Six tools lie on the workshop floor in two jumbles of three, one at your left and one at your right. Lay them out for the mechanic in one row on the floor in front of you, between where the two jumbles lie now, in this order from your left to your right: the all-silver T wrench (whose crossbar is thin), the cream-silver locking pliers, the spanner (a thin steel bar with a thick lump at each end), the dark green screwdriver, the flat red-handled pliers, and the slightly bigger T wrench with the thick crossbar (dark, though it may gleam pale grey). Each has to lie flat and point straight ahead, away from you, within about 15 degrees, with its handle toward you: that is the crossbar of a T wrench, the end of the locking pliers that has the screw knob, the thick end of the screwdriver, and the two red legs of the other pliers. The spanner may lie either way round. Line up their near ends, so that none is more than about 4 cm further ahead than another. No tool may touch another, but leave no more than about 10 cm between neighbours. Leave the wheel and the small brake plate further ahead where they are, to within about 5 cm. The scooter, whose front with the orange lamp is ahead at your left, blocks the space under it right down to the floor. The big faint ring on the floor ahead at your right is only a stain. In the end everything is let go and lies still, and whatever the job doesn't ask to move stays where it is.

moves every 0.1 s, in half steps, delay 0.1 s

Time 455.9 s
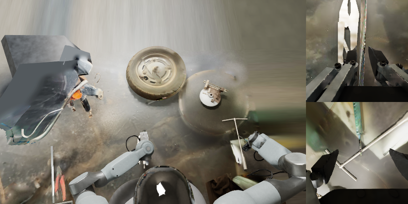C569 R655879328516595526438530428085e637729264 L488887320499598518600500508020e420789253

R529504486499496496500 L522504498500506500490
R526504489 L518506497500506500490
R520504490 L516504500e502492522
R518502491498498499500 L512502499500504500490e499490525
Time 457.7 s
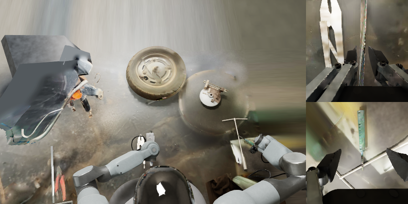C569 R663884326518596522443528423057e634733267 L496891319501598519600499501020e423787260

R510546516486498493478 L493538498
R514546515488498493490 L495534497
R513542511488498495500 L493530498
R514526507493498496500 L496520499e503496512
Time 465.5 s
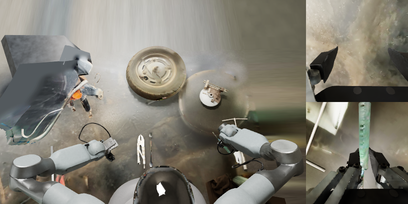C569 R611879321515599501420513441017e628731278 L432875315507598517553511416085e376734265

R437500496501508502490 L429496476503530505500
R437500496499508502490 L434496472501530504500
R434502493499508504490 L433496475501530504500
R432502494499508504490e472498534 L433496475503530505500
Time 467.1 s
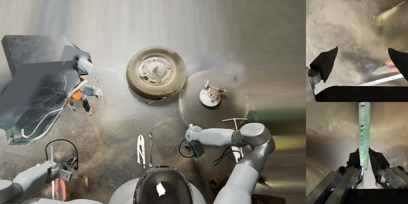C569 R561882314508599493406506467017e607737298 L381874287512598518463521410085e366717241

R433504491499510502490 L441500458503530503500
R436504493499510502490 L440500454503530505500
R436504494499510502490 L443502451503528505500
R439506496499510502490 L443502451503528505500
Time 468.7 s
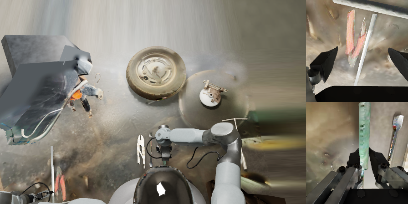C569 R517887308502599486400501493017e581753303 L345876249517597518407521469085e366719236

R477504498498504501490 L481502476501512502500
R479502499e495520489 L488502480501510502500
R482500501500504500490e499520488 L491500488502508501500
R482500496 L492500486500506500500
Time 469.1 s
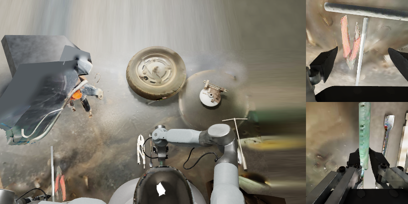C569 R512888308502599486400501496017e578756302 L341876245517597518405521478085e366721238

R485502498 L492500486500506500500
R483502498499502502490 L492500488500508500500
R485500498 L492500486500506500500
R490498501 L496500493
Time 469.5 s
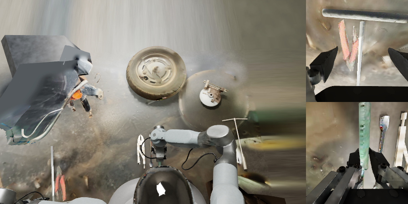C569 R510888307501599485400501497017e578758302 L340876242517597517404520482085e366722238

R491498498e500508494 L499500498
R496498499e502508493
hold
hold
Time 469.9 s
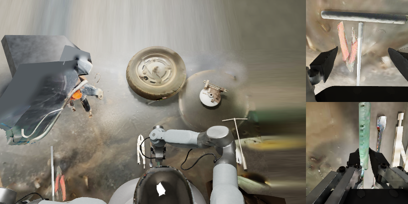C569 R509888307501599485400500498017e577759301 L340876242517597517404520482085e366723238

hold
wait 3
R498512499 L499514525493502504460
R498524501 L499526550488502508460
R498530499 L505532571488502508460
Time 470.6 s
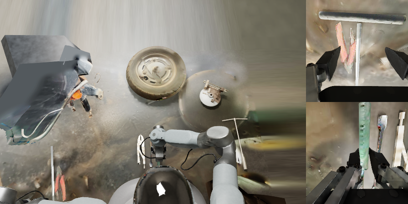C569 R509889307500599485400500498017e577760301 L339878244515598513403518482066e367724240

R500530500 L503530564486502508463
R500528500 L498532563486502508475
R500526500e493524483 L496532563486502508487
R500524500e495526483 L496534561486502508500
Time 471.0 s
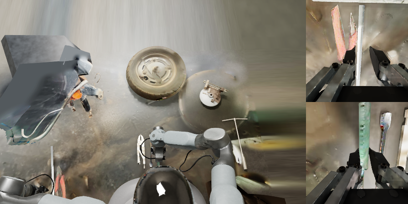C569 R509896308501599485400500497017e574763299 L340886258510600500402510481021e370730250

R497522497 L493536560486502510500
R496516501 L493538550486504510500
R496510501 L493534537488502508500
R496508501 L491528527489502507500
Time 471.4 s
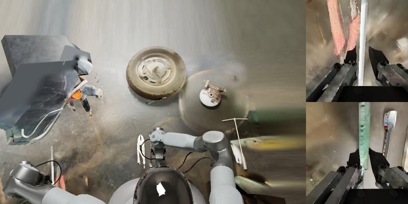C569 R509899307501599485400500498017e573766297 L341893268505599491402503482021e375738259

R498508501 L490524517495502505500
R498508499e499514490 L492524510
R498508499e501514487 L492520502496500501500
R498504499 L495514503
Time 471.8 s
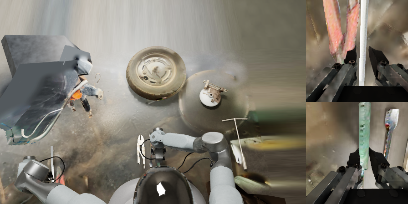C569 R509900307501599485400500497017e573767296 L340898271503599487402500483021e380746263

R501504502 L493512506
R499504502 L495514497
R498504501 L498516494
R496502501 L499508496
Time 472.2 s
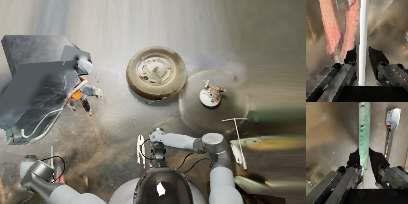C569 R509901307501599485400500498017e573769295 L340901272502599486401500483021e383752264

R496502501 L497506497
R496504499e501512489 L498508499
R496504499e501512489 L499506496
R497502497
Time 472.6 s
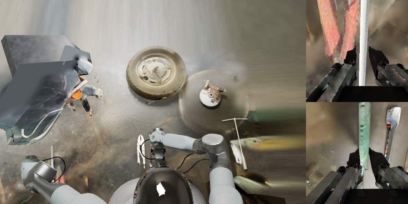C569 R508902307500599485400500497017e573769294 L340903272502599486401500483021e384754263

hold
hold
R501500502500502500515 L498500499501498502479
R501500502500502500515 L498500499501498502479
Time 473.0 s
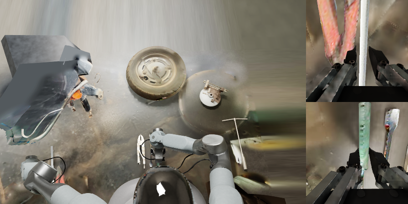C569 R508902307500599485400500497017e573770293 L340903272502599486402499483017e384754263

R501500502500502500513 L502500499500500500488
R502500501500502500505 L502500501499500498488
L502500501499500498488
hold
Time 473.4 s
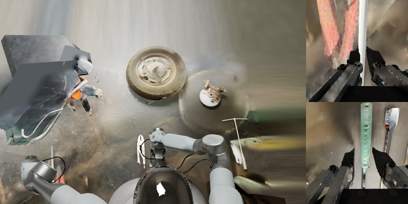C569 R509902307500599485400500498030e573770293 L340903272502599486402500482012e384754263

hold
R498488499 L500488500
R498476499 L500476500
R497444503 L497444497
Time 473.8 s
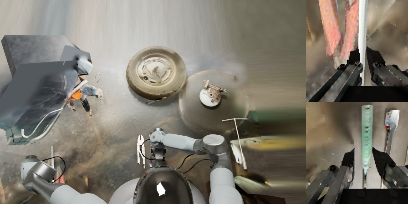C569 R509900307500599484400500499030e575769294 L340901272502599486402500482013e383751263

R497416505 L500420494
R506400507 L507406496
R518398504 L517408495
R514440505e541480499 L518448497
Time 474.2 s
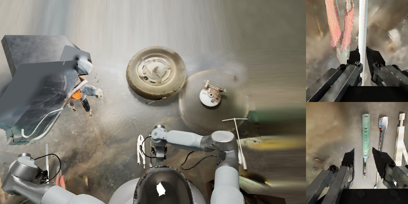C569 R511884307501599484400501499030e582763296 L338884272501599486402498482013e374733261

R499478502e513500494 L515488500
R496498493 L510502497
hold
hold
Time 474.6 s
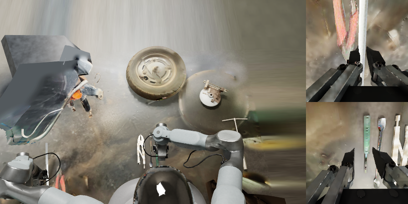C569 R512879307500599485400500499030e587761296 L340880272502599486402500482013e372726259

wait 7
R501498502502496501510 L511500501501490502490
R501496504502492501510 L522498504501478504490
R501494504503490503508 L539500512501468502490
R500494508505490505500 L546500519501464502490
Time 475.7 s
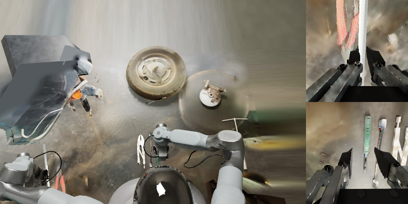C569 R512879307500599486400499495038e588761296 L342880272501599486404497471013e371725257

R502492506505490505500 L547500520501464502490
R502492506505490505500 L549500520501462502490
R500492508505490505500 L549500522501462502490
R502492506505488503500 L552500525502464501490
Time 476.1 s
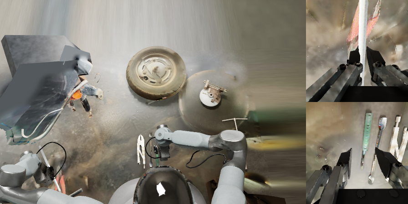C569 R513878309497599490401496487040e591759296 L351880276503599486418494443013e370724255

R500492506507488502500 L553500527501464502490
R500492506507490504500 L555500529501462502490
R502492506505490505500 L559500536503462503490
R504492507505488503500 L562500537501464502490
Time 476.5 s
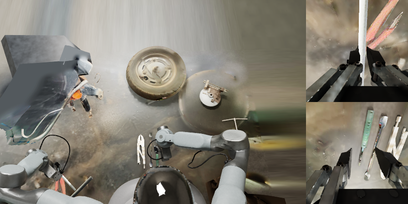C569 R513876310495600494403494478040e593757296 L361880281503599488438492422013e370723255

R500492508505488503500 L566500538501464502490
R500494506505490505500 L566500544502466501490
R502494506505490505500 L570500543502468499490
R503492505505488503500 L566502544501470502490
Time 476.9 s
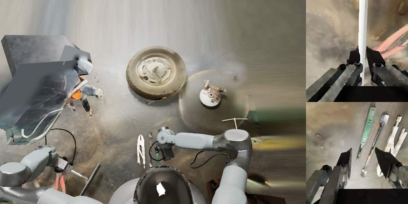C569 R513875311493600497404492471040e594756296 L372880288504599489458491410013e371724257

R502492508507488502500e503478512 L566502544501472502490
R502492508507490502500e503478512 L567502542502474501490
R502494508507490502500 L565502540502476499490
R502494508505490503500 L566502538500478500490
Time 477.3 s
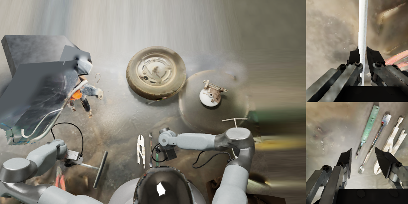C569 R514874312491600501407492463040e596753297 L384880297504599490478491403013e373726261

R502492506505488503500 L565500542500480500490
R502492508507488502500 L567500542502482499490
R502494506507490502500 L565502540502484499490
R502494506505490503500e503476512 L566502536502486499490
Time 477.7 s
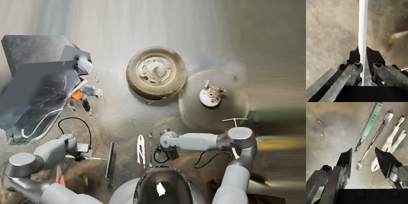C569 R514873314489599505411492456040e597751298 L396881305504600491493492401013e375728266

R502492506505488503500e502474514 L568502538502488499490e515524517
R503492512509488502500 L570502537499488498490e517526516
R502494506507490502500 L571502535499490498490
R502494506505490503500 L568502538501494498490
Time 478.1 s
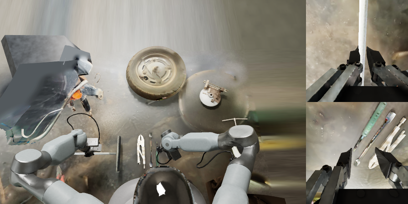C569 R514872315487599508415493448040e598748299 L409881312505600492502492400013e379733271

R502492508507490502500 L567502534
R504494507506490500500e501478510 L569502531
R502494506507490502500e497478513 L569502531501502498490
R499492511509488502500 L570502529
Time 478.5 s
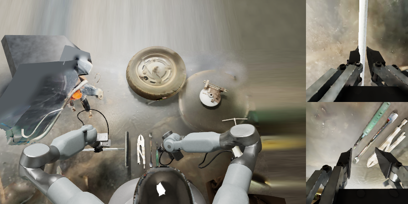C569 R515871316485598512419494442040e599745299 L422882318506600492503492400013e384736277

R502494506506488500500 L569502527501506498490
R502494508506490500500 L571502526501510498490
R504494507507490502500 L571502524501514498490
R502496508507490502500 L569500527501516498490
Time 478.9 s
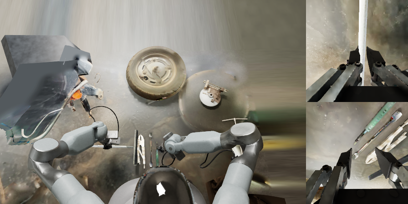C569 R515869318482597516425497434040e600742300 L437883323507599492495493400013e391740284

R504496507506490500500 L569500527501518498490
R500494508506490500500 L569500525501520498490e536520526
R502496508504492501500 L568502523501524496490e537520523
R502498506504494501500 L572502522501524496490
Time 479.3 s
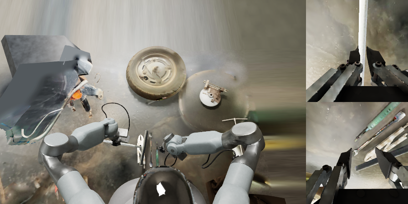C569 R515869319481596518429499429040e601741301 L450883327507599492482493402013e398742290

R502498506 L570502522503526497490
Re496488507 L570500522503528495490
Re494488508 L568500523501528496490
L567500525501526498490
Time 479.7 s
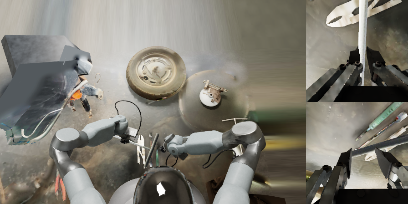C569 R516869320481596520430501428040e601740301 L464883331508599491462495408013e408745296

L567500525503526497490
L566500523503528497490
L566500523501526498490
L563500525501522498490
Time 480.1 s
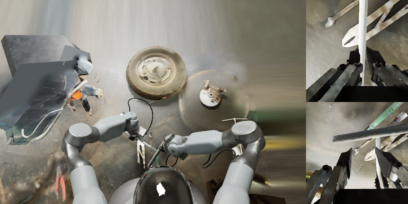C569 R516869320480596520430501428040e600740301 L478884334509599491443497418013e418746301

L541500520502512499490e531514506
L529498517502508499490e521514501
L534500511501508498490
L540498510501508498490
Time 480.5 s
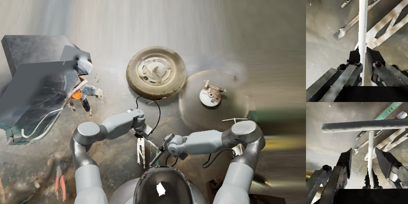C569 R515869320480596520430500428040e600739302 L487884338508599491434499425013e426748303

L533498508
L523500508499504498490
L521500507
L518500505500502500490
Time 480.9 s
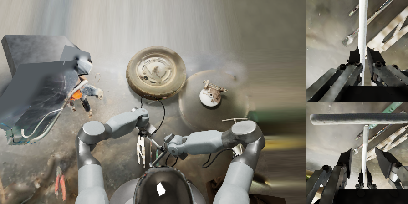C569 R515869320480596520430500428040e600739302 L491884339509599491432499427013e430749304

L520498505
L522498504499502498490e509514494
L518498505e506516492
L515500502
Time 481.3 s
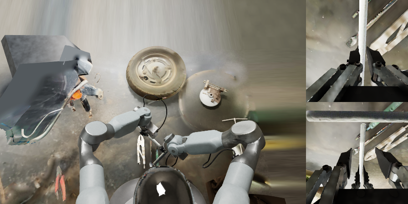C569 R515869320480596520430500428040e600739302 L494884340508599491430499428013e433751304

L509498502
L506498500
L506498500
L506498500
L506498500
L506500498
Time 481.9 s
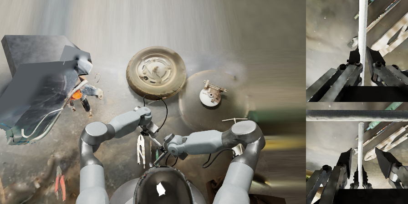C569 R515869320480596520430500428040e600739302 L495884341509599490431499428013e433752304

L504500499
hold
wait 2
R499520502500500500490
R496538507500500500490
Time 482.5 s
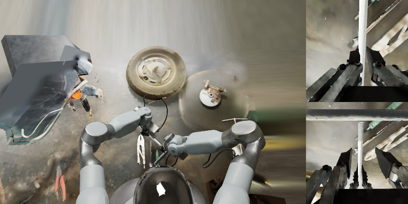C569 R515869320480596520430500428039e600740302 L495884340509599490431499428013e433752304

R495550505498500501493
R496548507
R502532506
R501526504
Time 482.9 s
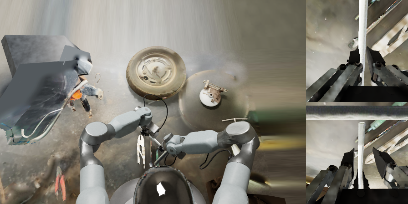C569 R514877322479596519430499428031e596744302 L495884340509599490431499428013e433752304

R499526502
R498526501
R500520500
R500516500
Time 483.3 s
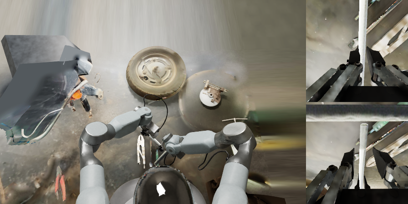C569 R513882323480596519430500428031e593747302 L495884340509599490431499428013e433752304

R498516501
R498518499
R499512498
R501510498
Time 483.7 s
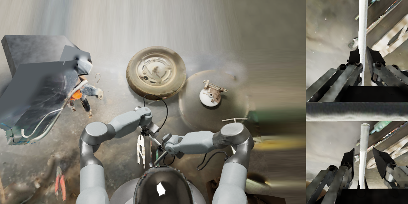C569 R513884323480596519430500428031e592748302 L495884340509599490431499428013e433752304

R499512498
R499510496
R501504496
hold
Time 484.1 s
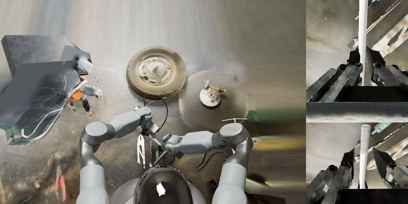C569 R513886324480596519430500428031e591749302 L495884340509599490431499428013e433752304

hold
hold
hold
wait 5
R500500500502500499469
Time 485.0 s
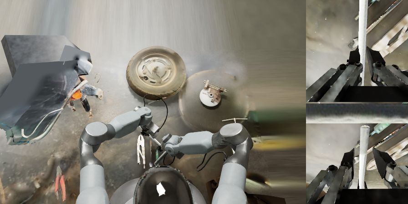C569 R513886323480596519430499428031e591749302 L495884340509599490431499428013e433752304

R500500500502500499469
R499500498500500500480
R500500500500500500489
R500500500500500500489
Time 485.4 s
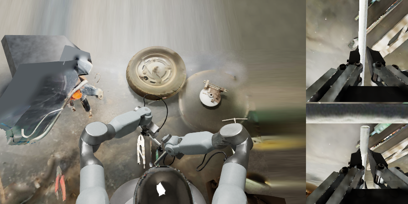C569 R513886323480596520431500428013e591749302 L495884340509599490431499428013e433751304

R500500500500500500489
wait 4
L500498500500502500540
L500496500500502500540
L498480501500500500540
L494468502501500502540
R504498501 L493450506500500500535
